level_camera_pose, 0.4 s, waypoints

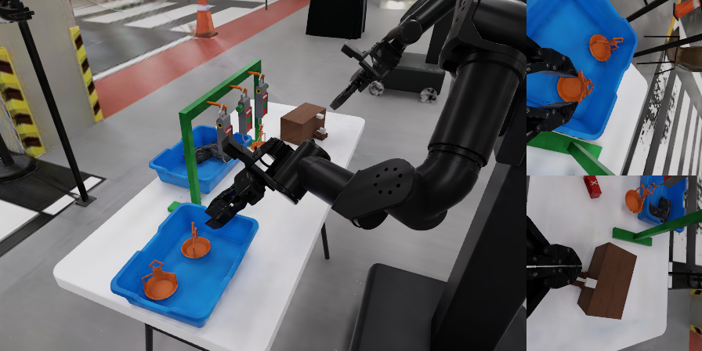R 263 559 1276, -57 80 18, 30 0 95, 0. L -132 613 706, -73 67 -10, -14 0 99, 38. Camera 721, 0 57 83, 100 0 0
R566640569443580518530500595000 L467653427427567490486500599038

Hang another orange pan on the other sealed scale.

L459662424426567494492500600038
